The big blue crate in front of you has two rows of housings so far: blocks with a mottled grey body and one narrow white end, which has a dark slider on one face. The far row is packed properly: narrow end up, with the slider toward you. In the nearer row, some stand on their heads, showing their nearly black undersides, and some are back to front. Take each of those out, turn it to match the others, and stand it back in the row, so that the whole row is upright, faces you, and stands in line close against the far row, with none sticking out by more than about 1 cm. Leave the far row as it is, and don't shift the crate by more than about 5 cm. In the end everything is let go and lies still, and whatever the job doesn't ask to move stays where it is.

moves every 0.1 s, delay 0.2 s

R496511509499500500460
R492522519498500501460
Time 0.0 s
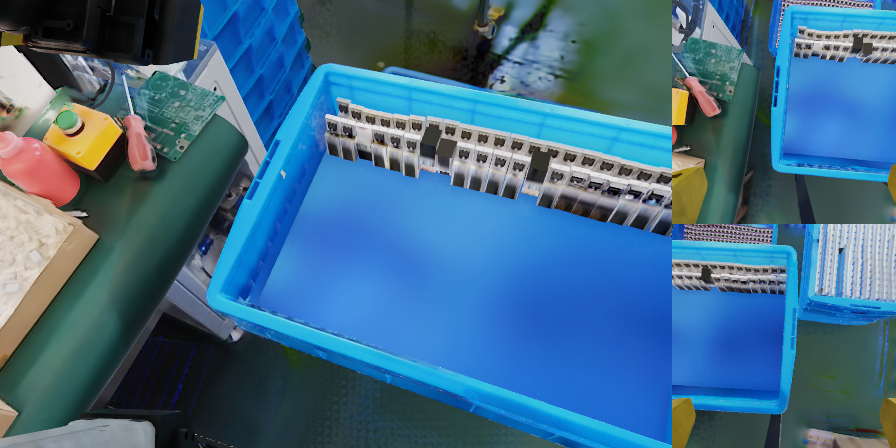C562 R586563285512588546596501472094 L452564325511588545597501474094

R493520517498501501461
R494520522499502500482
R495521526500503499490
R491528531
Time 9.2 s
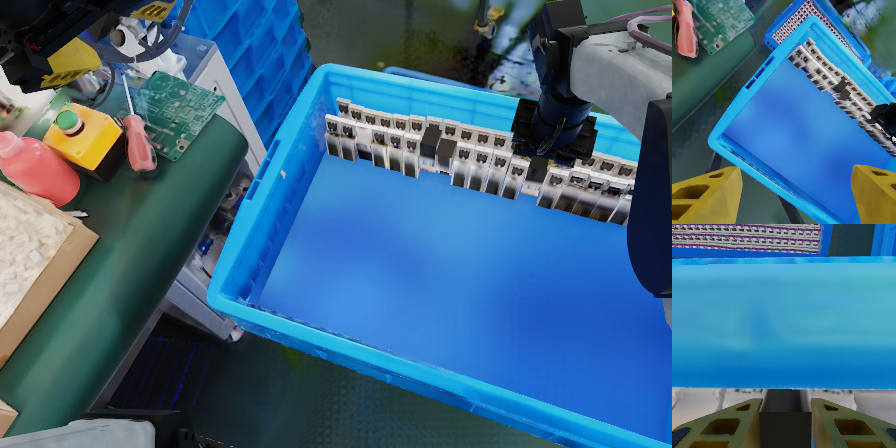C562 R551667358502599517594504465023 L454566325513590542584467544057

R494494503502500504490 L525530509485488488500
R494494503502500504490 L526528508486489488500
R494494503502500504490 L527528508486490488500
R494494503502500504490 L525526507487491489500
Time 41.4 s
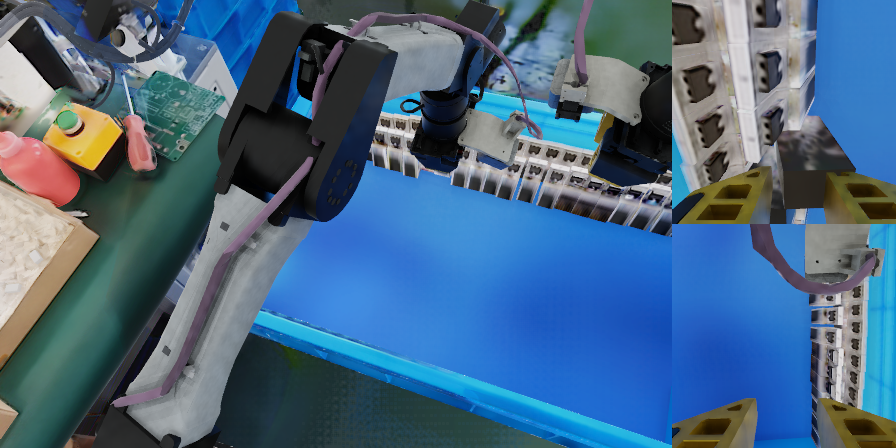C562 R553626331469594517535494593030 L517666364506599516465517408025

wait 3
L504497498499500497490
L508494496498500494490
L508495496498500494490
L508495496498500494490
L508495496498500495490
L507495497498500495490
L507486497498500496490
L507477497499501496490
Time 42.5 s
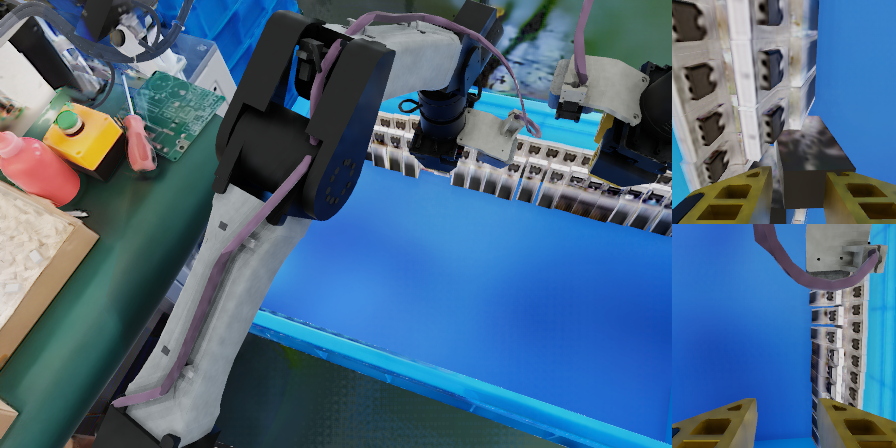C562 R553626331469594517535494593030 L517666364508599515466517407025

L504463497499501498490
L500449499501501500490
L499445502503500502490
L496439498504500502490
L493439491505500502490
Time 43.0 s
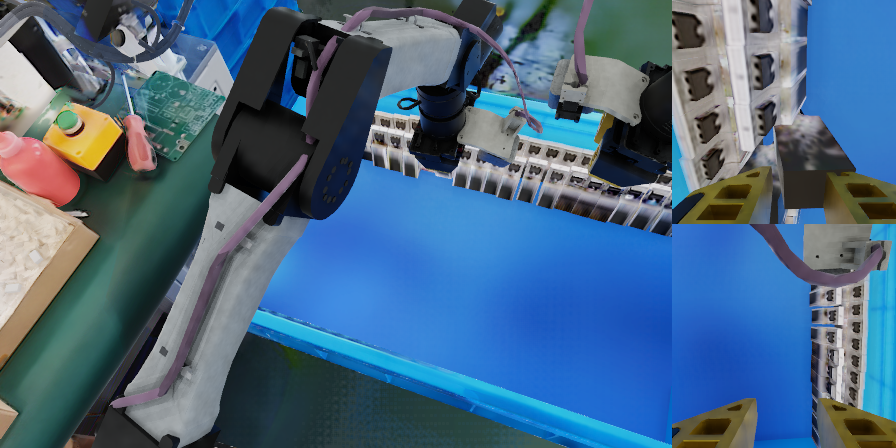C562 R553626331469594517535494593030 L517662362508599512466514407025

L489442483504500503490
L486446475504500503490
L485451472504500503490
L486461477504500503490
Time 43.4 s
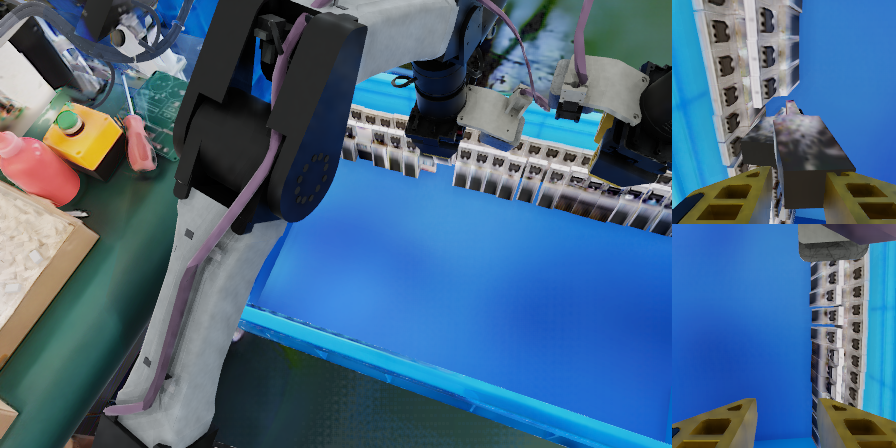C562 R553626331469594517535494593030 L516648357509599513466516407025

L492471491504500502490
L496480501505499502490
L496486503502476499490
L495487503499453495490
